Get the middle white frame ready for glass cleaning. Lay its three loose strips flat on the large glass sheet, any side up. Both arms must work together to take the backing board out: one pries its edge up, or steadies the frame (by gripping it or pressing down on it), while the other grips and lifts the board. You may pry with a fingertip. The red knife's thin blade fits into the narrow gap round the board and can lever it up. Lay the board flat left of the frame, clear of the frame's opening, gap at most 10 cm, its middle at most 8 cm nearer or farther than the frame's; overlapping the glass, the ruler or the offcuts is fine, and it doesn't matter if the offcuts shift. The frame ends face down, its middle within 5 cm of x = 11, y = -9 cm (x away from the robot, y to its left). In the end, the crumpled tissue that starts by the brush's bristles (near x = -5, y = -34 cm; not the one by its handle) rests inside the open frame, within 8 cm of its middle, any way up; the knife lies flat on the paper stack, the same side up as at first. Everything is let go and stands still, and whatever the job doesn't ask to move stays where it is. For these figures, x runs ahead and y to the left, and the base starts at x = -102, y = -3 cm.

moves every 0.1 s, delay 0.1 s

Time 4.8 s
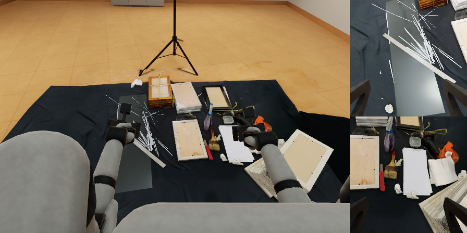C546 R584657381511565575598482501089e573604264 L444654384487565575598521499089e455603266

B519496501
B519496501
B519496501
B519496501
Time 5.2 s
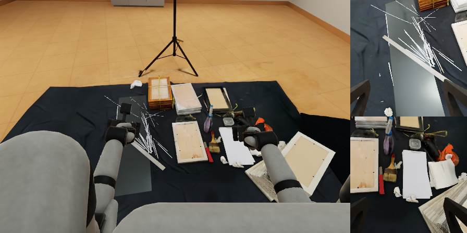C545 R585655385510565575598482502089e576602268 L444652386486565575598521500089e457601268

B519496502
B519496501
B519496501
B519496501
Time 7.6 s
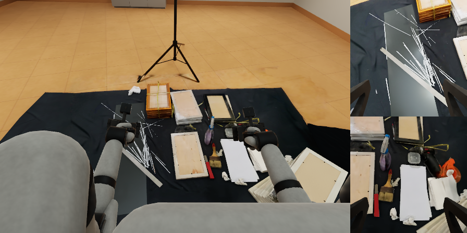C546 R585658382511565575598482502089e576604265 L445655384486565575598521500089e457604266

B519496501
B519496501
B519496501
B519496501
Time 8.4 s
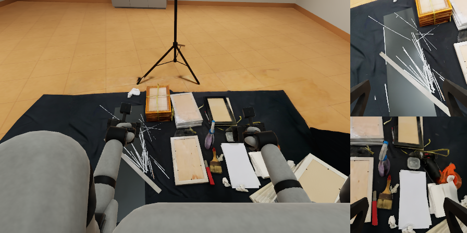C545 R585656386511565575598482502089e575602269 L445653387486565575598521500089e457602270

B519496501
B519496501
B519496501
B519496501
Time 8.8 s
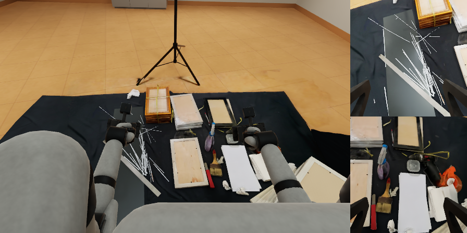C545 R583659386511565575598482502089e574605268 L443656387486565575598521500089e456604269

B519496501
B519496501
B519496502
B519496502
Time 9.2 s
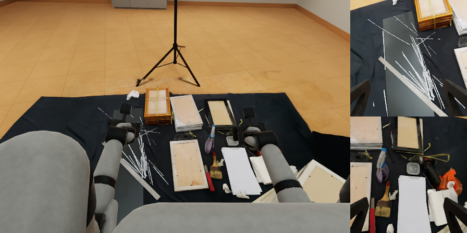C546 R585658383511565575598482501089e575604266 L445655385487565575598521499089e457604268

B519496501
B519496501
B519496501
B519496501
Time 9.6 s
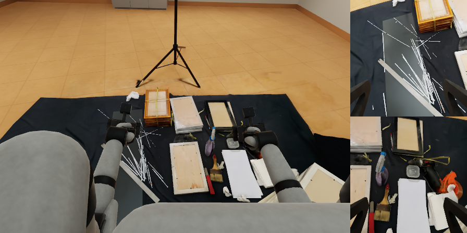C545 R585659385511565575598482502089e576605268 L445656386486565575598521500089e457605268

B519496501
B519496501
B519496501
B519496501
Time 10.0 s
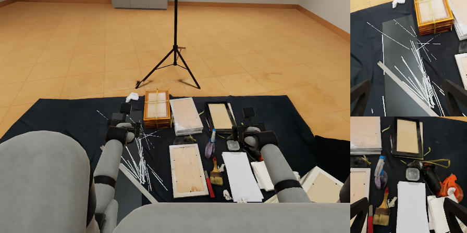C546 R586657383511565575598482501089e576604266 L446654385486565575598521500089e458603267

B519496501
B519496501
B519496501
B519496502
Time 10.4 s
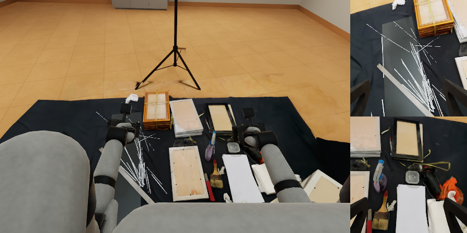C545 R587654387512565575598482501089e577600269 L447651389487565575598521499089e458600271

B519496502
B515497501
B510498500
B505498500
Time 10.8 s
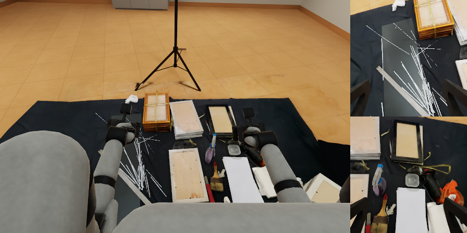C546 R585656385511565575598482502089e576603267 L445653386486565575598521500089e458602268

hold
hold
hold
hold
R496513495498500501464 L503510498498499499464
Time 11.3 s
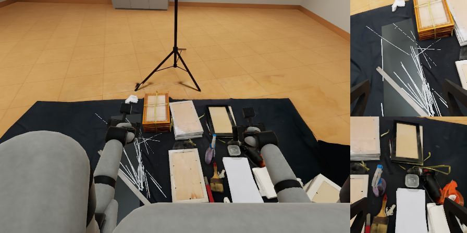C546 R585656384511565575598482502089e576603267 L445653385486565575598521500089e458602268

R491527490496499501464 L506521497495498498464
R490531488496499501478 L507524496494498498479
R488530488496499502500 L508524498495498499500
R488530488496499502500 L509527498494498499500
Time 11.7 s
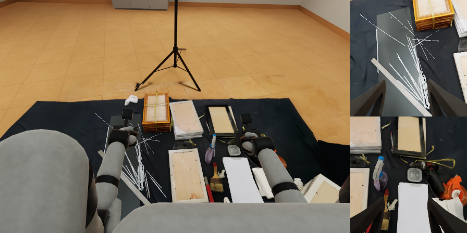C546 R584665381510569572598483503051e575603267 L447663383486571569598518501052e460602270

R488531488496499502500 L511532496493498498500
R490520492497499501500 L507518499496499499500
R490519493497499501500 L507516501496498499500e514496513
R490523492497499502500 L508523501495498499500e516492520
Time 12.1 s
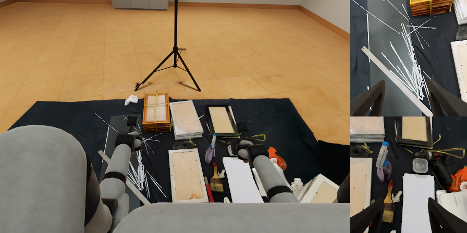C546 R581675377509572568599484504052e572604267 L450674381487577562599516501053e464600275

R488529489496499502500e488501504 L513532497493497497500
R490518494e490501503 L511521499495498497500
R489517496498499502500 L507517501496498498500
R492523493498499502500 L507521503496498498500
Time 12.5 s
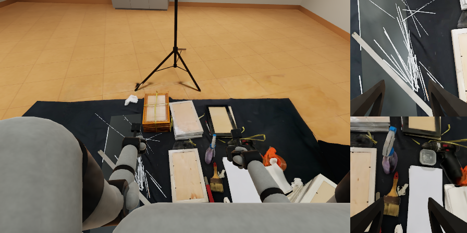C546 R576685373507576565599486506052e569605268 L453686378487583554599513504053e469596284

R491529488496499502500 L512529500493498497500
R492523492497499502500 L511521504496499498500e515503522
R492526491497499502500 L517524502497500497500
R492519494 L513518503497500498500
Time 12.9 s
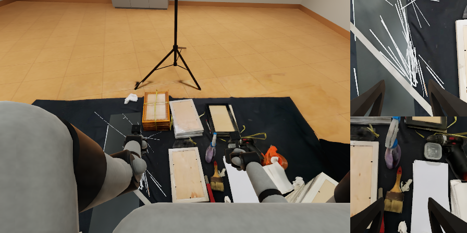C546 R572689374505578563599488506052e566608271 L452692381487587548599512505053e470590298

R494524491497499501500 L507524496496499498500
R497519493 L502519499496498499500
R493524491497499501500 L505526495495498498500
R495518494 L504519500496499499500
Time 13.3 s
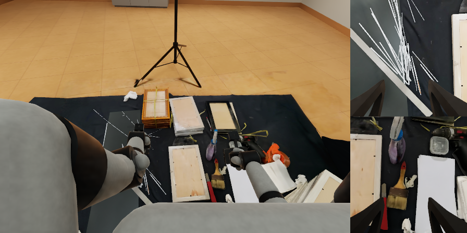C546 R570686369504580561599490507052e566607265 L456690377489590543599509506053e472587296

R497516494 L504515500e506516502
R496521492498500501500 L505520497497499499500e507520500
R496516494 L506517499496498499500
R493523491497499501500 L509526495496499498500
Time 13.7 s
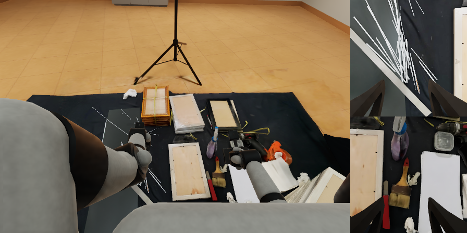C546 R568686366502581559599491508052e567609262 L457690375490592539599508507053e473587296

R496518493 L505520499496499499500
R495524490497500500500e496530492 L506525495496498498500
R497518494e497529493 L505519501496498499500
R497516494 L503515501497499500500
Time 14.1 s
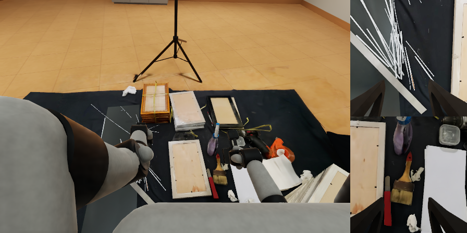C546 R567683364502583556599491509052e567609260 L460690374492594533600506508053e474585298

R494520494498499502500 L505520498498499499500
R496516495 L504517499497499499500
R493522493497499501500 L506525494495498498500
R494517495 L504519500496498499500
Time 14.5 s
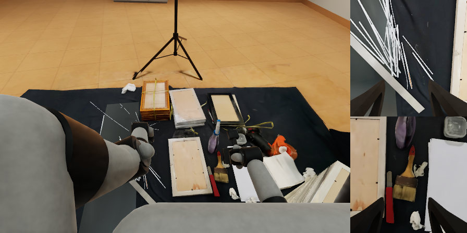C546 R565681359501584555599493509052e566611255 L461689370493596529600505508053e474585296

R492525491497499501500 L506525497496498499500
R496518495 L504519500496498499500
R497516494 L503515500497498499500
R495520493498500501500 L504520499498498499500
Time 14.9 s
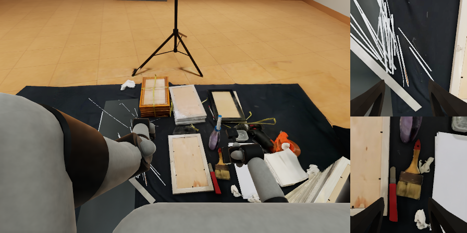C545 R561675362499585553599494511052e566610259 L461685373494597523599504511053e474582301

R496518493 L505517499496499499500
R494523491497500501500 L508525495495498498500
R496518495 L504519501496498499500
R494525491497499500500 L506525497496498499500
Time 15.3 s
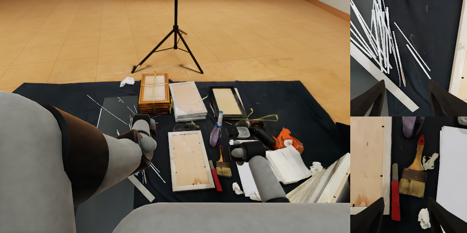C545 R564674356498586550599496511052e570611254 L468685368495598517599503511053e479582299

R496518494 L504519501496498500500
R497515495e496528496 L504515501497499500500
R496522493498500500500e494528496 L505520500498499499500
R494521492 L504517500497499499500
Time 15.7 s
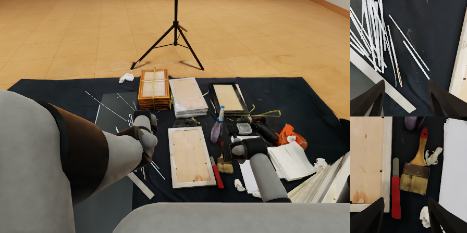C546 R562669357498588548599495513052e569611256 L467681369496599513599502514053e478580302

R492525491497500502500 L506523495496498498500
R493517496 L504518500496498499500
R492521494498499502500 L506522499495498499500
R493517496 L504517501496499500500
